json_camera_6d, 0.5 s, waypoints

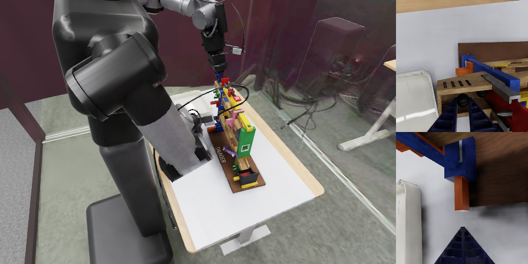R 18 -7 1091, 43 9 90, 23 95 -21, 0. L 100 -213 1008, 26 77 58, 25 53 -81, 16. Camera 821, 0 -69 -72
{"right": {"position": [0.018, -0.007, 1.091], "rotation": [0.871, -0.297, -0.391, 0.229, 0.950, -0.210], "gripper": 0.000}, "left": {"position": [0.100, -0.213, 1.008], "rotation": [0.932, -0.359, 0.055, 0.252, 0.530, -0.810], "gripper": 0.016}}

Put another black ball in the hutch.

{"right": {"position": [0.018, -0.007, 1.091], "rotation": [0.871, -0.297, -0.391, 0.230, 0.950, -0.210], "gripper": 0.000}, "left": {"position": [0.100, -0.210, 1.011], "rotation": [0.932, -0.357, 0.058, 0.254, 0.532, -0.808], "gripper": 0.000}}
